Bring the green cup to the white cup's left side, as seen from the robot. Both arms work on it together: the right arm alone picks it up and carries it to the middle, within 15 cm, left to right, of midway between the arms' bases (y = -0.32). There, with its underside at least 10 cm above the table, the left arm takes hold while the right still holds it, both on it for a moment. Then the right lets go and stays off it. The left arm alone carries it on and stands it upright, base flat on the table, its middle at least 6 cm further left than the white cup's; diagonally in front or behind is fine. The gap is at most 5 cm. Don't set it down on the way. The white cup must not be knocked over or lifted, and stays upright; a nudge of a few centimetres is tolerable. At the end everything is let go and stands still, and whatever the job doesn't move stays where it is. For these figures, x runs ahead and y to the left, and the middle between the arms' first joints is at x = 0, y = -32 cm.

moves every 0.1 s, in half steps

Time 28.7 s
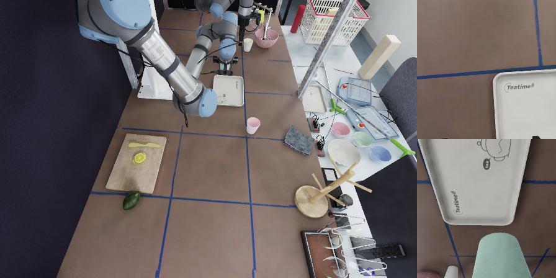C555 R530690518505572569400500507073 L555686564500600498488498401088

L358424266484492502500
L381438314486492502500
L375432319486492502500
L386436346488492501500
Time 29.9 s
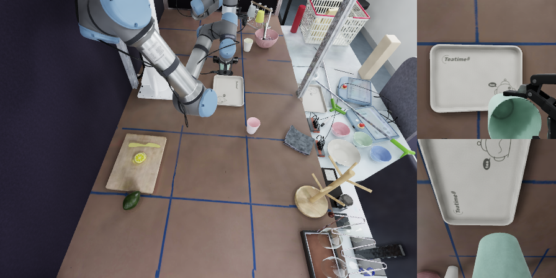C555 R530690518505572569400500507073 L530673527500599488494488401088

hold
hold
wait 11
L500510498500500502460
L502520498500500502460
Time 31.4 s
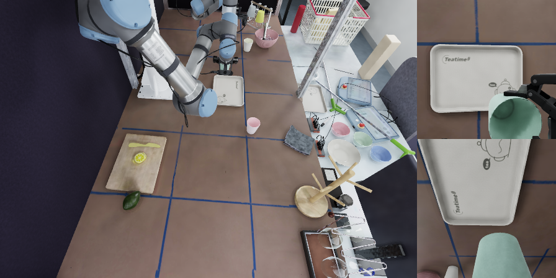C555 R530690518505572569400500507073 L531673527499599488493488401088

L502530496500500502460
L500534496
L498536496502500500460
L498534496502500500470
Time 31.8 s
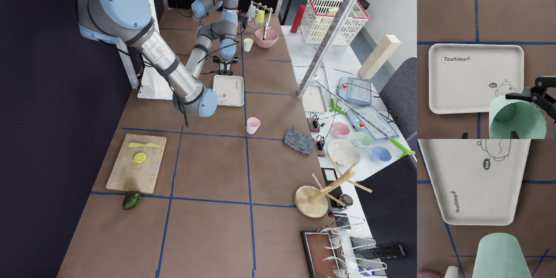C555 R530690518505572569400500507073 L531676527499599488494488401048

L498532496502500500484
L498528496500500500484
L498526496500500500490
L498524496
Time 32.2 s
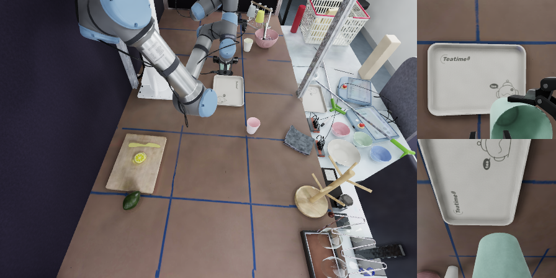C555 R530690518505572569400500507073 L531680526499599489494489401032

L498522496
L498520496
L498518496
L498516496
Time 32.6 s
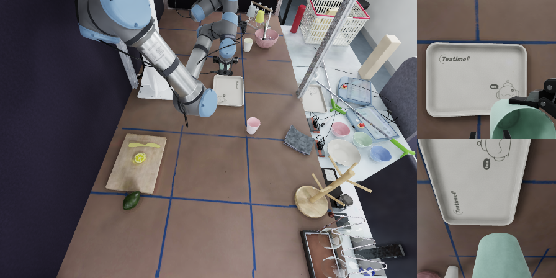C555 R530690518505572569400500507073 L531682526499599489494489401032

L498516496
L498514498
L498512498
L498510498
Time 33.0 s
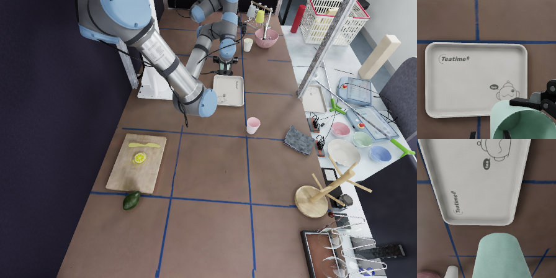C555 R530690518505572569400500507073 L531683526499599489494489401032

L498510498
L498510498
L498510498
L498510498
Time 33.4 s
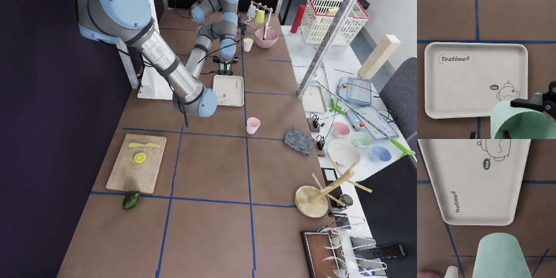C555 R530690518505572569400500507073 L531684526499599489494489401032

L498510498
L498510496
L498510496
L498510496
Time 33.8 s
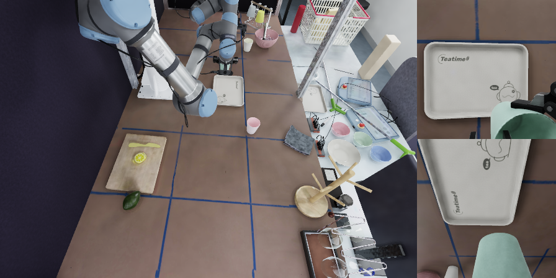C555 R530690518505572569400500507073 L531685526499599489494489401032

L498510498
L498508498500500500468
L498506498500500502468
L498504498500500502468
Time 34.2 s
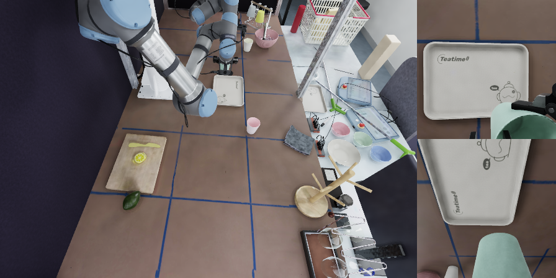C555 R530690518505572569400500507073 L531686526499599489494489401027

L496502498
L498500498500500500479
L498502504502500500493
L500502504502500500494
L500502504502500500494
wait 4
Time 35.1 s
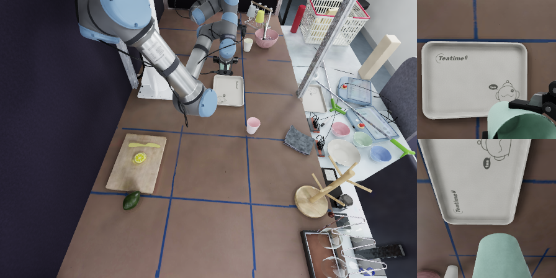C555 R530690518505572570400500506073 L531686525499599488493488401006

R500502498498500500516
R500500498498500500516
R500500498498500500516
R500500498498500500516
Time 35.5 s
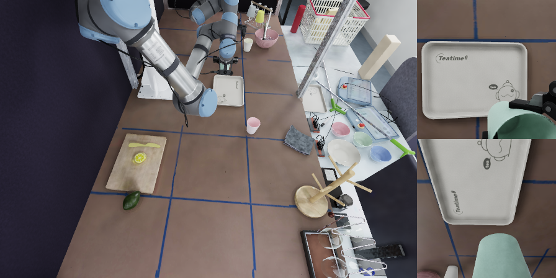C555 R530690518505572569400500506081 L531686525499599489493488401006

R500488478500500500515
R498474462
R496452430
R495436402
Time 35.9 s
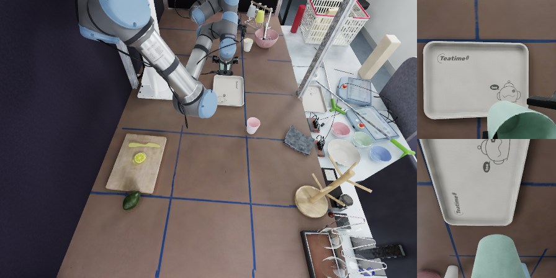C555 R529687514505572569400500506088 L531686525499599489494489401006

R495436402
R496440408
R497458434
R497472456
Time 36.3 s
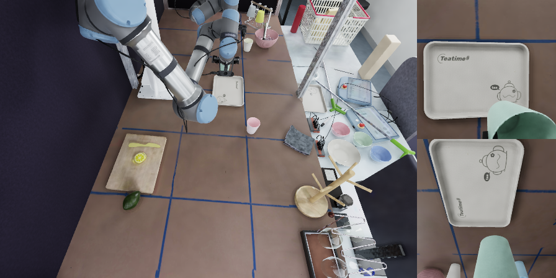C555 R529680504505572569400500506088 L531686526499599489494489401006

R499484476
R500492486
R501496492
R502498496
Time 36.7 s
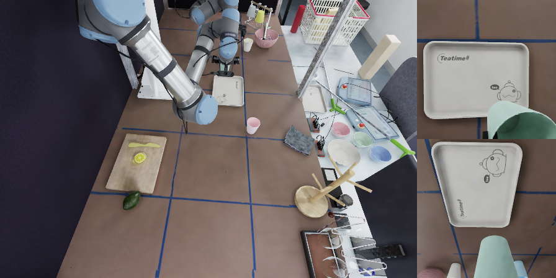C555 R529679502505572569400500506088 L531686526499599489494489401006

hold
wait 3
L518508518
L566532571504502500495
L634564658508502499495
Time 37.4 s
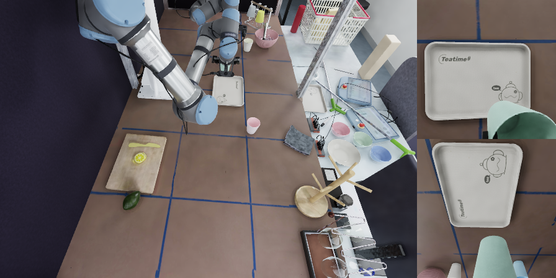C555 R529679501505572569400500506088 L533688528499599489493489401006

L629560651508502499495
L684580741510502499495
L643562698508502499495
L686574799508502501495
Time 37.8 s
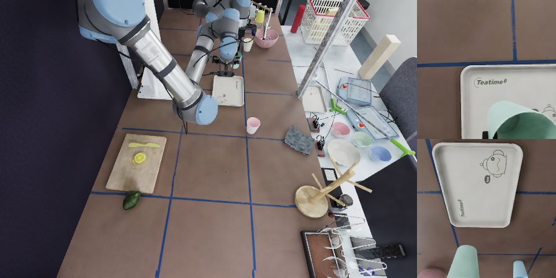C555 R529679501505572569400500506088 L552697552499600493492493401006

L644554744
L605538688
L628544784
L597532727
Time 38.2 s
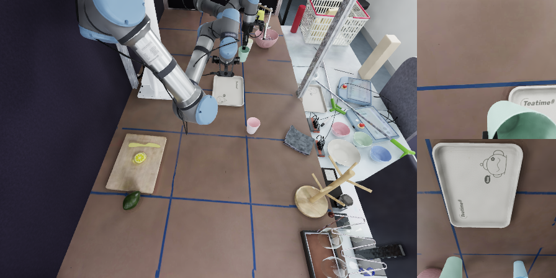C555 R529679501505572569400500507088 L568703580498600495492495400006

L577524687
L591528792
L568520736
L553514693
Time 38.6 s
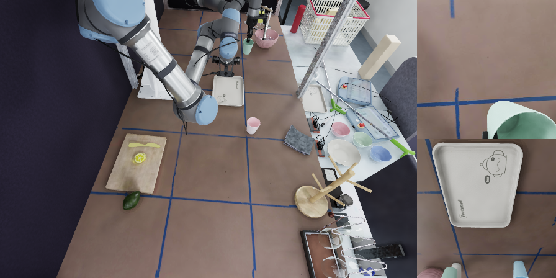C555 R529679501505572569400500506088 L579706609498600496492495400006

L552514790496498500495
L536510731
L526510829492498501495
L511506750494498501495
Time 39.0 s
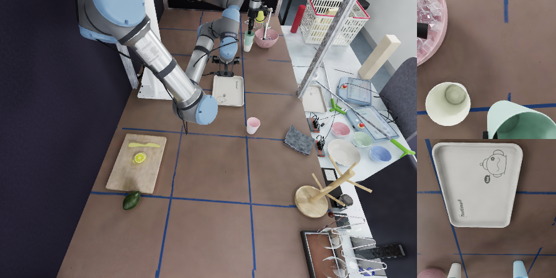C555 R529679501505572569400500506088 L584708643498600494492494401006

L492506793492498499495
L487504711494498499495
L474502716492498497495
L473502674492498497495
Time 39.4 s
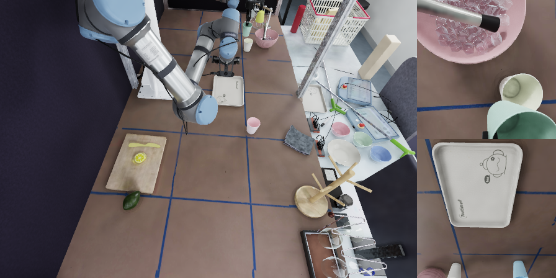C555 R529679501505572569400500506088 L583709672498600491493491401006

L479500621494498499495
L488500570
L495500527
hold
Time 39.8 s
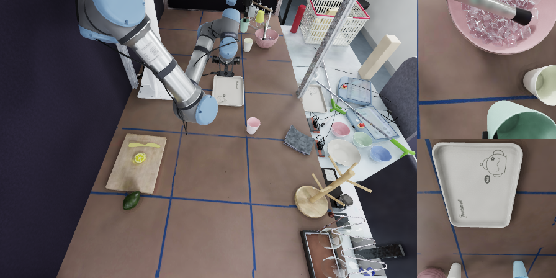C555 R529679501505572569400500506088 L580709689499599488494488401006

L503500488
L504498483
L504498483
L504500483
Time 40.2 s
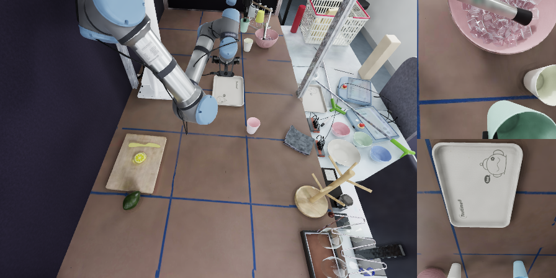C555 R529679501505572569400500506088 L580709688499599488494488401006

L503498488
L501500492
hold
hold
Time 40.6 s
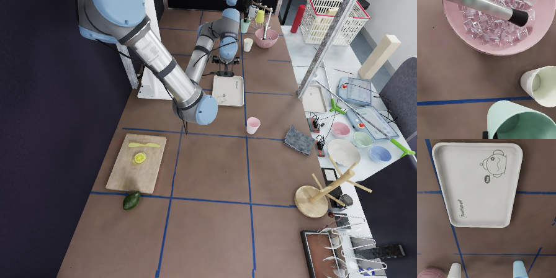C555 R529679501505572569400500506088 L580709686499599488494488401006

L498500504
L498500504
L499500506
L498500504
L500500504
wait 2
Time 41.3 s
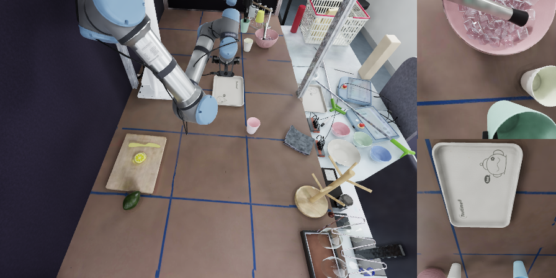C555 R529679501505572569400500506088 L580709687499599488494488401006

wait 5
L502512498
L504522498
L506534497
L508542495
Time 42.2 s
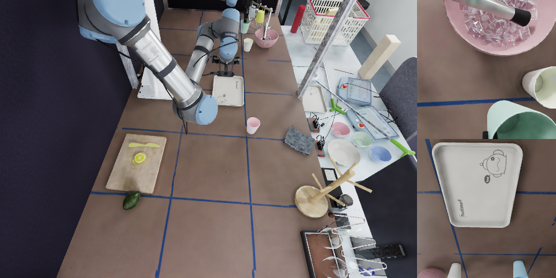C555 R529679501505572569400500506089 L581711687499599488494488401006

L508548497
L508550497
L508550497
L508548497
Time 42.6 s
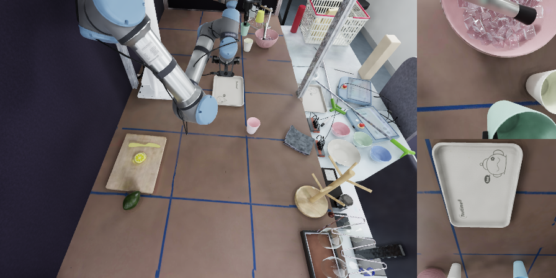C555 R529679501505572569400500506089 L582716687499599488494488401006

L506548495
L504546496
L504546498
L502544498
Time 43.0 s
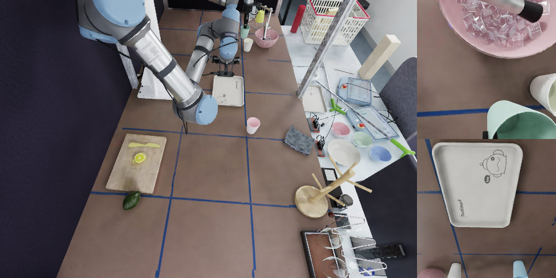C555 R529679501505572569400500506089 L582722687499599488494488401006

L502540498
L502538498
L502534498
L500530498
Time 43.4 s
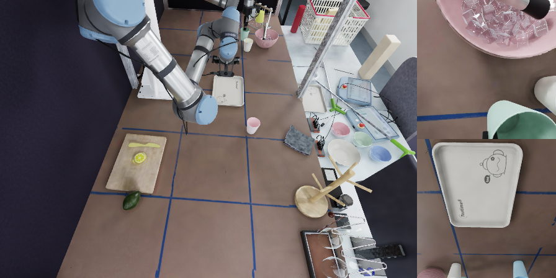C555 R529679501505572569400500506089 L583726687499599488494488401006

L500528498
L500526498
L500522498
L500520498
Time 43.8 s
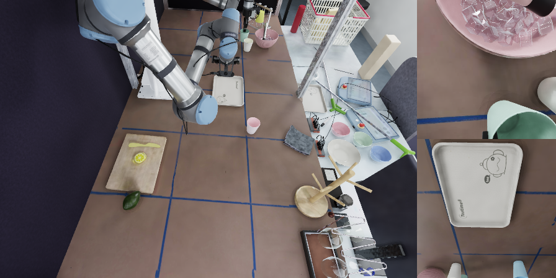C555 R529679501505572569400500506089 L583729687499599488494488401006

L500518498
L500516498
L500516498
L500514498
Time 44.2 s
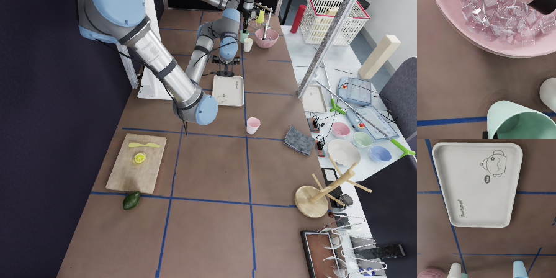C555 R529679501505572569400500506089 L583731686499599488494488401006

L500514498
L500512498
L500512498
L500510498
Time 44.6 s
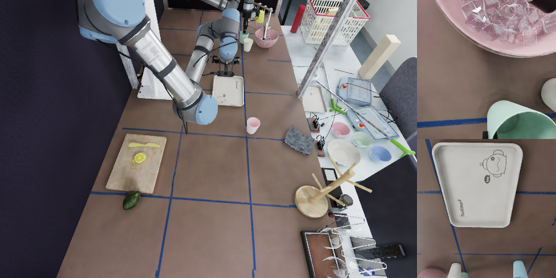C555 R529679501505572569400500506089 L583732686499599488494488401006

L500510498
L500510498
L500510498
L500510498
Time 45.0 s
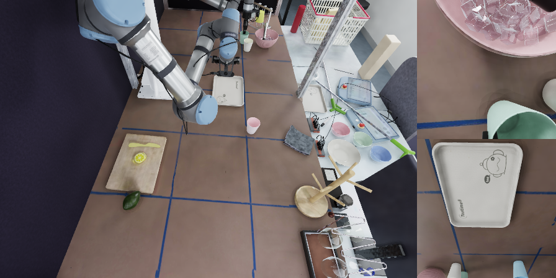C555 R529679501505572569400500506089 L583733686499599488494488401006

L500510498
L500510498
L500510498
L500508498
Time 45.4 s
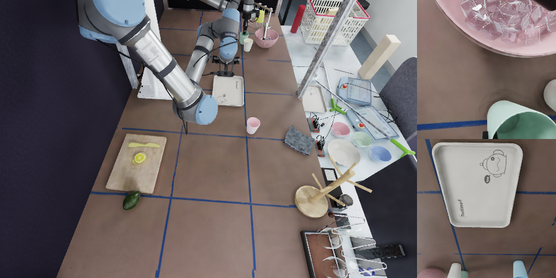C555 R529679501505572569400500506089 L583735686499599488494488401006

L500506498
L500504498
hold
hold
hold
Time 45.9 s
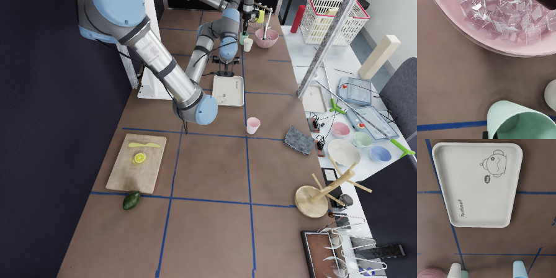C555 R529679501505572569400500506089 L583735686499599488494488401006

L500500500502500500531
L500500500502500500531
L500498500502500500531
L500498500500500500531
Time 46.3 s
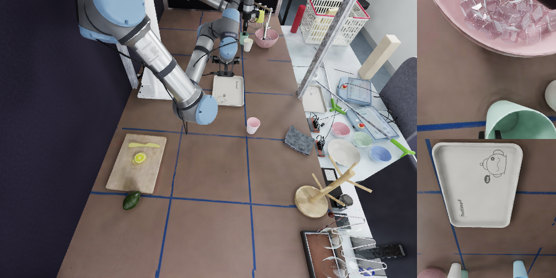C555 R529679501505572569400500506089 L583735686499599489494489401022

L498470502500500500522
L498442504500500500506
L499394510
L500356514
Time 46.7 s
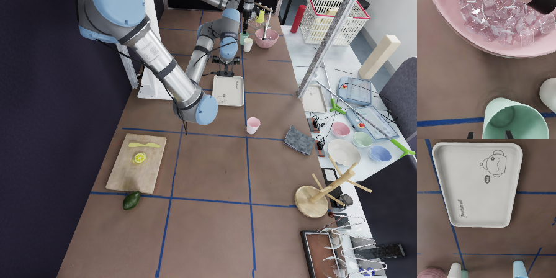C555 R529679501505572569400500506089 L583729686499599489493489401036

L500354514
L500366514
L497404510
L499438508
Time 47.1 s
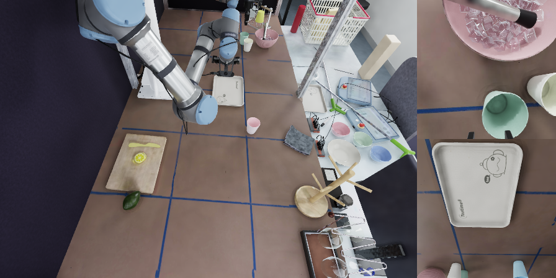C555 R529679501505572569400500506089 L583713687499599489493489401036

L499466506
L498484504
L498492504
L498496502
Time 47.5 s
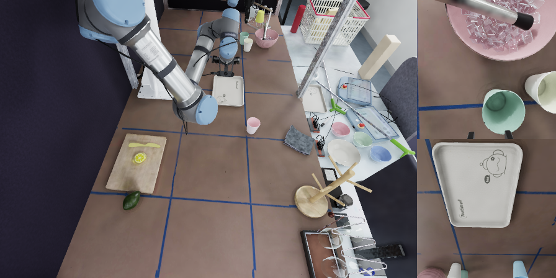C555 R529679501505572569400500506089 L583710688499599489493489401036

hold
hold
hold
hold
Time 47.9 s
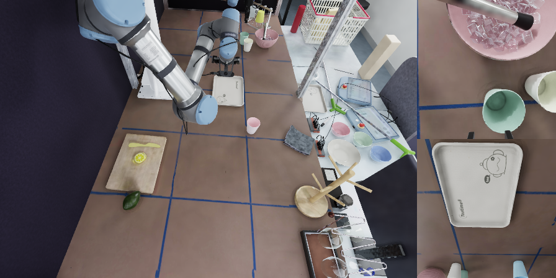C555 R529679501505572569400500506089 L583710688499599489494489401036

hold
hold
hold
hold
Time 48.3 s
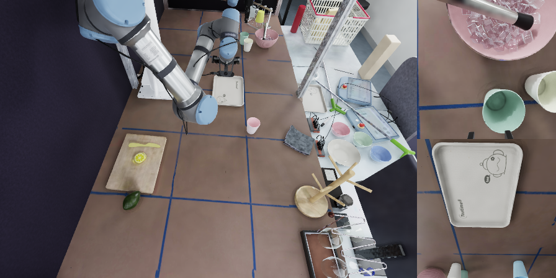C555 R529679501505572569400500506089 L583710688499599489494489401036

hold
hold
hold
hold
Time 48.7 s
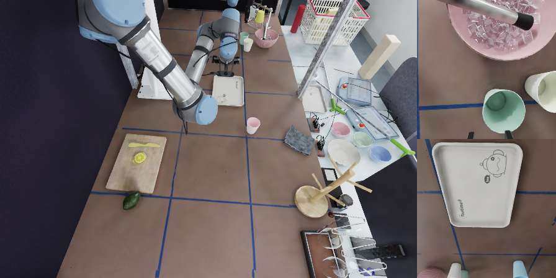C555 R529679501505572569400500506089 L583710688499599489494489401036

done
